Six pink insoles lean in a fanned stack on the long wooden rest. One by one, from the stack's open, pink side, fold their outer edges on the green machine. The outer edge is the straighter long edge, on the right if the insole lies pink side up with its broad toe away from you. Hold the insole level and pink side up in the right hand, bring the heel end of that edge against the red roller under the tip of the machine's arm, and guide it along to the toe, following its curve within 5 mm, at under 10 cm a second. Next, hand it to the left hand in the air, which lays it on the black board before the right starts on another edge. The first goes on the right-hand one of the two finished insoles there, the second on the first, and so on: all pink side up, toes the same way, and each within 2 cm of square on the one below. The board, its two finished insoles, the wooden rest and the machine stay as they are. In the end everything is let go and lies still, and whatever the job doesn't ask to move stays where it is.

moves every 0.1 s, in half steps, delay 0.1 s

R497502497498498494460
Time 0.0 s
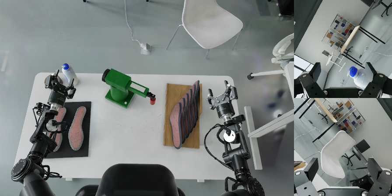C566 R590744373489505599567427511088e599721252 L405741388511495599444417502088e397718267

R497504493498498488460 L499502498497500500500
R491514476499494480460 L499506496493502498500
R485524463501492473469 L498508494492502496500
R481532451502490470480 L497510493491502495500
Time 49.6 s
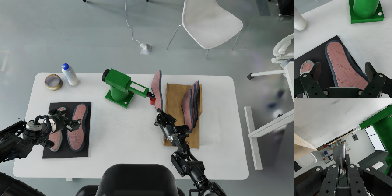C566 R526783356463519591417448477011e570739250 L416763338526580555412497546087e381667265

R447502533493494511490 L498480491506520501500
R456498525496496508490 L495486497504512499500
R454492516494496515490 L496488495504510499500
R442494511490494523490e478490533 L499488493503514500500
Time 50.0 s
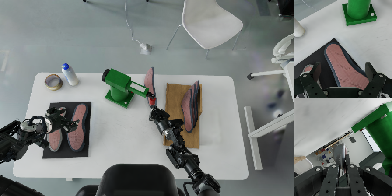C566 R518784361458520589422443476011e565738257 L416760337532578554417495556087e380666262

R441490509491494520490e482488532 L496488495502512499500
R455486505493494516490 L496488498503508500500
R461484503492496522490 L496492495503508500500
R466476502490498526490 L500494497
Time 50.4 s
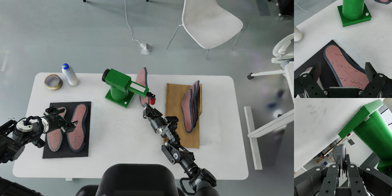C566 R507783362452520585432430478011e562737261 L416758336536577553422494562087e379665261

R468472502491500528490
R476464502491500530490
R479464499488500533490e509496508
R486462501489502534490e513494507
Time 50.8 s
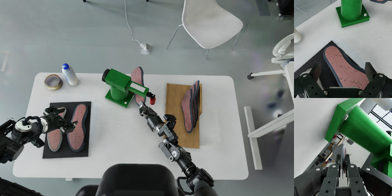C566 R501778362448516584449416484011e560737261 L416757336537576553423494563087e379665260

R493464503492502532490
R498470504492504532490
R503474503494504531490
R501480502495504529490e501498504
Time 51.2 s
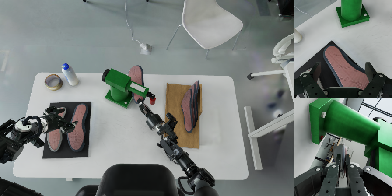C566 R498772362446509584469405490011e561737262 L416757336537576553423494563087e379665260

R505484503495504529490e502496509
R507488505497502525490
R509488505499502524490
R508488504498502523490
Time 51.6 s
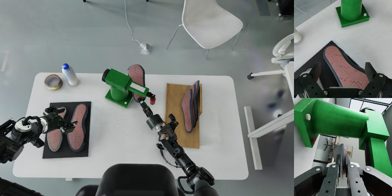C566 R498769362447500585489401494011e560737262 L416757336537577553423494563087e379665260

R507488505498502523490
R505486503499502518490
R504484502499502514490
R504488502499502508490e508496507
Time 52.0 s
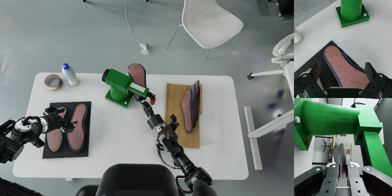C566 R498767363448494585503400495011e558737263 L416757336537577553423494563087e379665260

R504496502e508496507
R504500502
R504500502
R504498502
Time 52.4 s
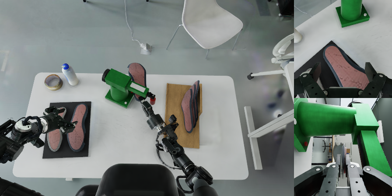C566 R498766363448494585505400496011e559736263 L416757336537577553423494563087e379665260

R503496503
R503498503
hold
hold
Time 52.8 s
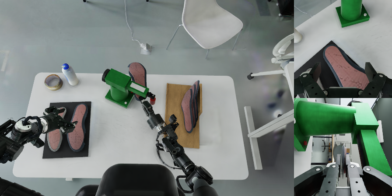C566 R499766363449493586505400495011e559736263 L416757336537577553423494563087e379665260

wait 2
R509498495
R517498492502502499490
R524504491
R524506491
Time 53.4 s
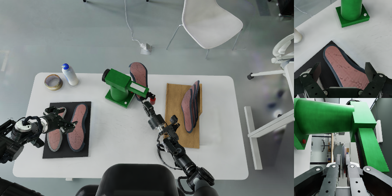C566 R500765362449492586506400495011e560737262 L416757336537577553423494563087e379665260

R514504486
R506504482
R497504474
R495506468
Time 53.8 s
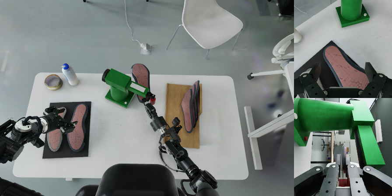C566 R503765360450492586505400494011e563738259 L416757336537577553423494563087e379665260

R497506464e521504481
R500508464500502500490e521504481
R502506465
R502506465498504501490
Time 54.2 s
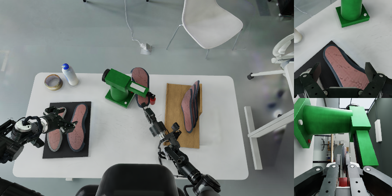C566 R502766353450492586505400494011e566739255 L416757336537577553423494563087e379665260

R505506465
R505506462498504501490
R507506464
R507508464499504498490
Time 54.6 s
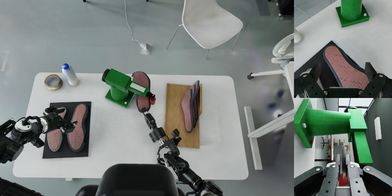C566 R502766347452492588506400494011e568740250 L416757336537577553423494563087e379665260

R508508465
R508508465
R508508465
R509508467498502501490
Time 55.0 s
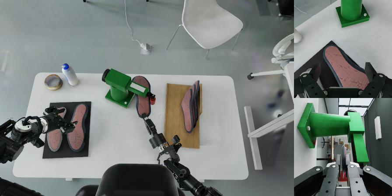C566 R503766339453492588506400494011e570741243 L416757336537577553423494563087e379665260

R509508467
R508508465
R507508464
R507508464
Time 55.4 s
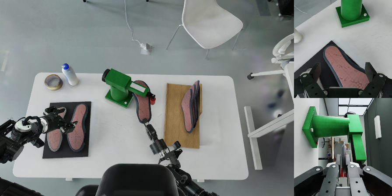C566 R504767333454492588507400494011e572741238 L416757336537577553423494563087e379665260

R508506465
R508504465
R507502464498500501490
R507500464
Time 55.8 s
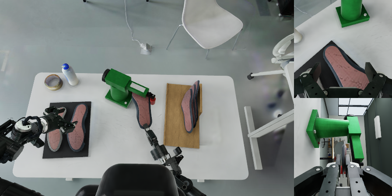C566 R505767326454492588507400494011e574741233 L416757336537577553423494563087e379665260

R508498465
R509498467
R512496467500498500490
R512494467
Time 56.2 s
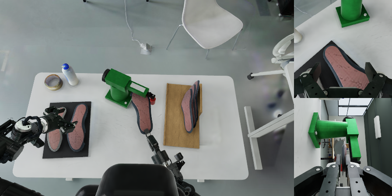C566 R506766319454492588508400495011e577739228 L416757336537577553423494563087e379665260

R515492467
R516492469e511490463
R517492471e510490461
R521494472498500501490
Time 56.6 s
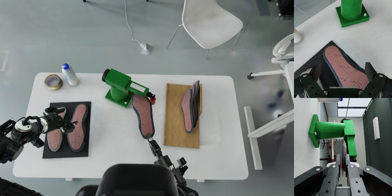C566 R508764313453491588508401494011e580737223 L416757336537577553423494563087e379665260

R523494474
R523494474
R524492476500498500490 L506500498500506500500
R527490476e511482463 L512500498503510500500
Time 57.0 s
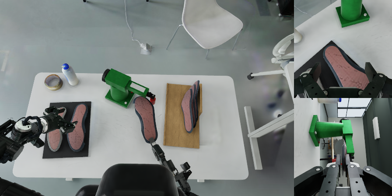C566 R512763308452491587509401495011e583735218 L416757336538577552423494564087e379665261

R527492476e509482460 L533496496506520501500
R527496476 L554496490506530501500
R526494479497498500490 L571492489506534501500
R526492481 L576490490506534501500
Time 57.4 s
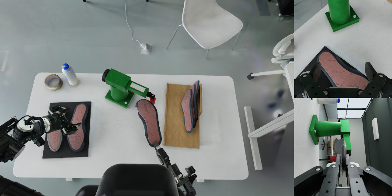C566 R517760303451491587509401495011e586731212 L422757334545575548434491575087e380665262

R520496486e500488474 L558490492504526499500
R518498488e495490471 L556492490504526499500
R523496487 L566492490507530499500
R520496489 L559492493504524499500
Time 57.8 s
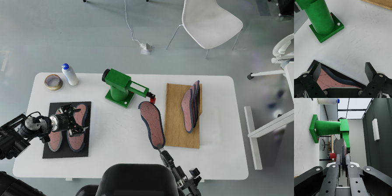C566 R521759300450491586509401495011e588728208 L434755333554574541451488586087e382665266

R522496492 L560494488504526499500
R527496491 L568492486507532499500
R522498492e496490480 L556492490504524499500
R519498495e490494478 L555492489504524499500
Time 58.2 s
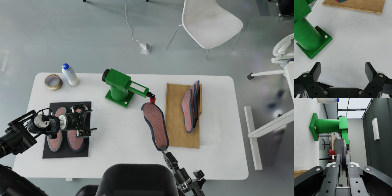C566 R525758298450491586509401495011e590725206 L446754330561572533468485593087e386665271

R520498496500500503490 L564492484507532499500
R515498496 L552494489506526498500
R504498489500498497490 L553494486506526498500
R494498479499494493490e495490478 L563492480507532499500
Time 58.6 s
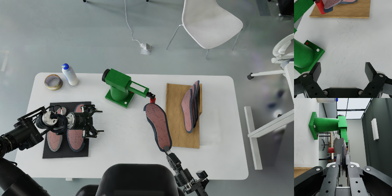C566 R528758298450491586510401495011e590724204 L455753328566571525483482597087e389666275

R493500485499496496490e491494479 L550492485504524499500
R489494496498492491490 L548492487506524498500
R477488500499484486490 L559492478509532498500
R473482499503476482490 L573488469510540497500
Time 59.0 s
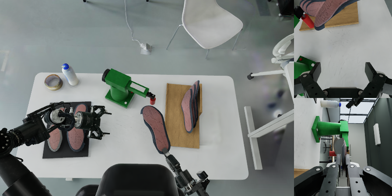C566 R526757295444495583504400496011e590722202 L466752324570570514504477597087e394666280

R474484493506472479490e532488523 L570488469510540497500
R483494483515468480490e529488526 L569488468510538497500
R493502475517468483490 L568488466510538497500
R492514486513470482490 L565490466510538497500
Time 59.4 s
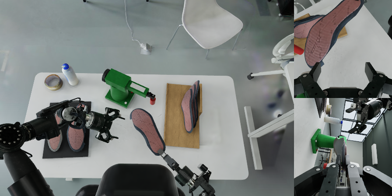C566 R522754293428497569493401489011e596720207 L479750318573568499529470591087e401666286

R485512497511474481490 L557494469510534497500e551490525
R486508501506480485490 L544496478506524498500e546486519
R485506504501486489490 L535500482506518501500
R485504507500488490490 L531502485504516499500
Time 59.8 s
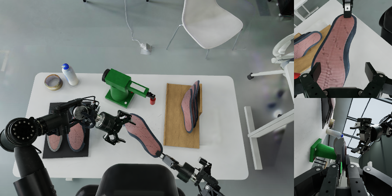C566 R520756293418502557484403481011e600719213 L489749313573567488546464581087e409665290

R485502507501490492490 L529504485504514499500
R488502504499492493490 L523504487503512497500
R491502502499494496490 L520502489503510497500e532488508
R494502502500496497490 L513502494502506499500e533484506
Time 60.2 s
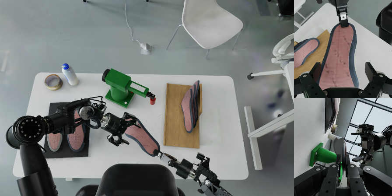C566 R518756295414507551480404480011e602720217 L494749311572567483553461575087e413666292

R494504502499496496490 L512502496501506502500
R494504502498494494490 L513506494503506500500
R494500502499494496490 L514508492502506499500
R494500502500496497490 L512506493
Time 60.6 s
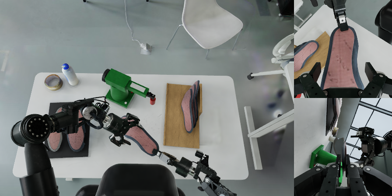C566 R517757295413510548478404480011e602720219 L496750310571568482556460573087e418664293

L507504497e521494504
L504500499e517492502
hold
hold
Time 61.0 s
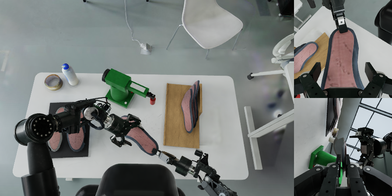C566 R516757296412510547478405479011e602720220 L497751310571567481557460572087e420664294

hold
hold
hold
L507506497
L512512496501500502500
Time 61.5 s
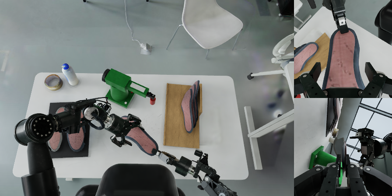C566 R516757295412510547478405480011e602720220 L497751310572567481557460572087e421664294

L515518493
L518518491
L518518491e528502506
L516516495e529502505
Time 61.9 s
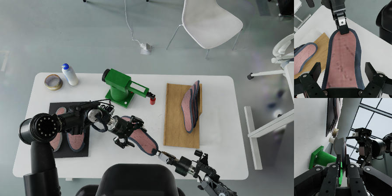C566 R516757295412510547478405480011e602720220 L500754309571568481557460572087e423665295

L510510497501502502465
L504504499501500502465
L500500500500500500476
L500500500500500500485
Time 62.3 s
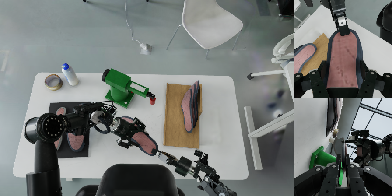C566 R516757295412511547478405480011e602720220 L502755308571568481557460572068e427665295

R501500502502500499516 L500502500500500500485
R503500500502500499516 L500502500500500500485
R504500499502500499513 L489502506498494501490
R509502498500502497500 L479502512496488501490e493492498
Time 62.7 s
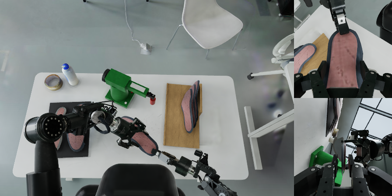C566 R516757295412510547477405479024e602720220 L502756308571568481557460572068e426665295

R514504499501504494500 L466504522493478501490e481490495
R518508501504506492500 L459504528493472501490
R525514506505506491500 L451504532491466502490
R529518507505508491500 L451506532491462502490
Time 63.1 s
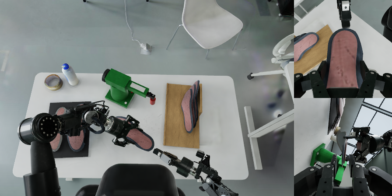C566 R519757296414512550474406478025e603718219 L495757312573568490545465582068e422664294

R536524512507510487500 L451506532491462502490
R537526514507510487500 L451506529490462500490
R539530517509510485500 L451506529490462500490
R541530519509512485500 L451506529488462502490
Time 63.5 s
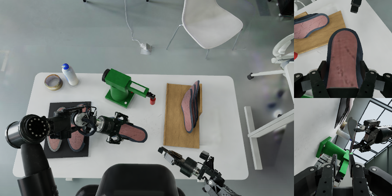C566 R526761298419516556464410475025e604717217 L486758319573569505521471593068e415662292

R542530517507512484500 L451506529490462503490
R542530517507512484500 L450508527491462502490
R542532517509512485500 L449508526490462500490e461504483
R541532516507512487500 L447510527490462500490e461506483
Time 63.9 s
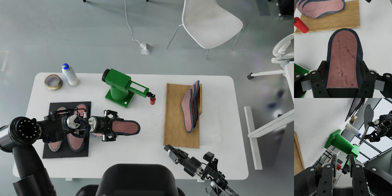C566 R534766302426521564453416472025e603717216 L476760324568571519495478597068e409662289

R540530514507512487500 L449510526492462499490
R543528514509512485500 L448512524492462499490
R543528514506512485500 L444514522490462500490
R541526513506512485500 L442514521491462502490
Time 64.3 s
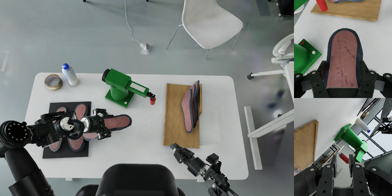C566 R542771305432523570444423471025e603717214 L467762329562572531472483594068e403663286

R540524514509512485500 L442514521493462501490
R541526513507512487500 L443516518492462499490
R540524514506512485500 L440516518492462499490
R540522514506512485500 L439514516490462500490
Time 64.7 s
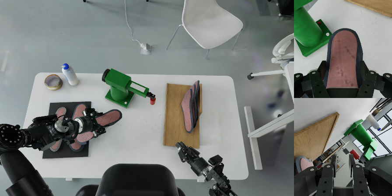C566 R551775308442526577433432472025e602718213 L454765334550575544444489582068e399663283

R538520515507512487500e501502504 L439514516490462500490
R537520517506514485500e499504506 L440514515493462501490e473512483
R535518518506512485500 L442512514494462499490e473514483
R534516519506512485500 L440512512493462498490
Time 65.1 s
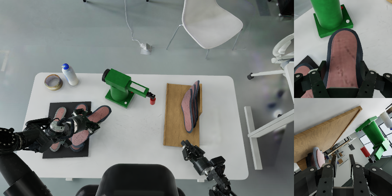C566 R558779311452528583423440475025e601719214 L441768338536578551424493564068e395665281

R533516522507512484500 L442512514493462498490
R532514523509512485500 L441510517493462498490
R532514523507512487500 L442512514493464501490
R529514523506512488500 L442512514493464501490
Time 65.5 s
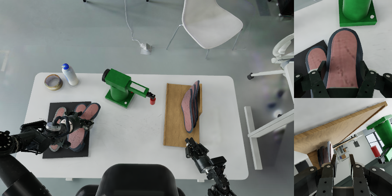C566 R565781315462528588416451479025e599721214 L430770340522581555409497541068e392666279

R517508515504508492500 L466506509497478500490
R510508512502506493500 L472506507497480500490
R510510512502506493500 L471508508496478498490
R510510512503506495500 L471510508497478500490
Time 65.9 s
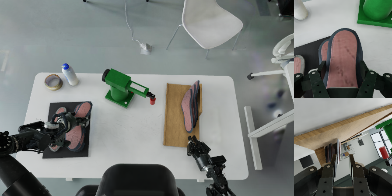C566 R568783318468528591412457483025e598723215 L422772342512583555403499524068e392667279

R505510509502504496500 L477512506497482500490
R502508506 L485512504497486500490
R501506504500502497500 L487510503497488500490
R501506504 L490508503499488498490e492516496
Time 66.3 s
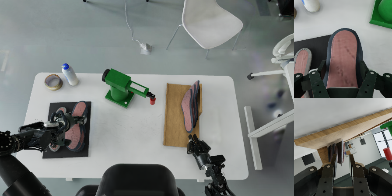C566 R570784319471528592410459484025e596725216 L417774343505584554401499511068e392669279

R501506504502502499500 L491506505500492500490e491516495
R501506504 L490510500497492500490
R498508501500500497500 L493512501497490500490
R498506501e488510494 L498510501500492500490
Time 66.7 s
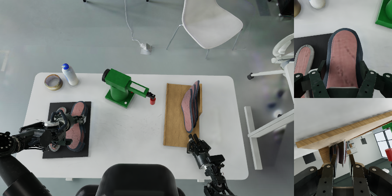C566 R570785320473527592409460485025e595726217 L416776343503585553400500506068e391671279

Re488508494 L501504502
hold
hold
hold
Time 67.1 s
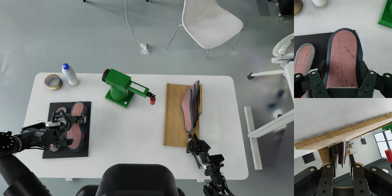C566 R570785321473527592409461484025e594727217 L415777343501585553400499502068e391672280

R496504508 L504504502498502501490
R492506519 L504508502498502504490
R490506529 L503514503
R490508532 L501518502501500504490
R491508530 L503518500
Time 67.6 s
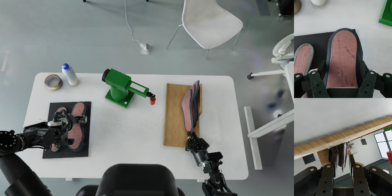C566 R569787324473528592409461485025e593729219 L416779344499585553400497503068e392674281

R491506528 L502518499e496522498
R494504515502500499475 L500510500500500500520e489518493
R497502505502500499475 L495506497500498500520
R498502501500502500486 L494502499500500500516
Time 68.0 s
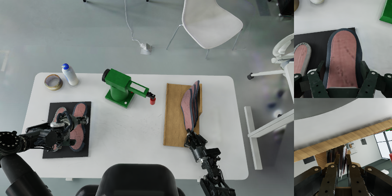C566 R568788328473527592409462484014e591731223 L416781344499585553400496503071e392677281

R501502502500502500490
R496494501498500501490 L498488501
R493488501500500503490 L498476501
R471474508503498507490 L501454502
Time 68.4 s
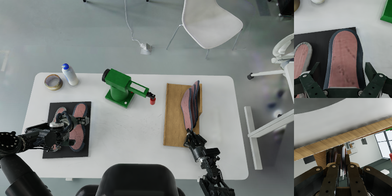C566 R567787328473527592409461485011e591731223 L416781343499585553400496503087e391676280

R453466515506496508490 L500440500503504500500
R437472527508494509490 L500448500504512499500e475476469
R434484536509494508490 L497466497504516499500e475486469
R441492535509496508490 L497478493503514497500
